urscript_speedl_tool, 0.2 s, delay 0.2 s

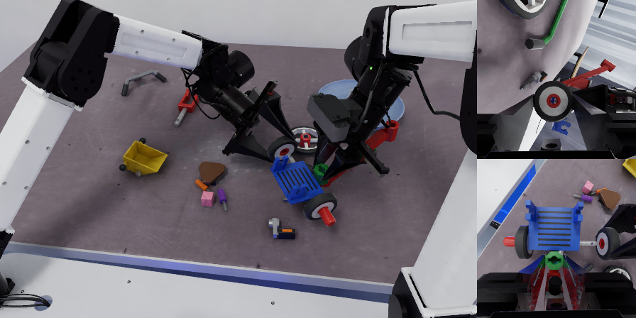R 132 449 481, -39 92 -6, -38 -10 92, 24. L 70 466 559, 72 37 -59, 50 -87 7, 56. Camera 550, -1 66 75, 100 1 0

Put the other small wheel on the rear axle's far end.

speedl(in_tool([0.000, 0.000, 0.000, 0.00, 0.00, 0.00]), a=5) # right
rq_move(225) # right
speedl(in_tool([0.001, -0.004, 0.002, 0.00, 0.00, 0.00]), a=5) # left
rq_move(133) # left
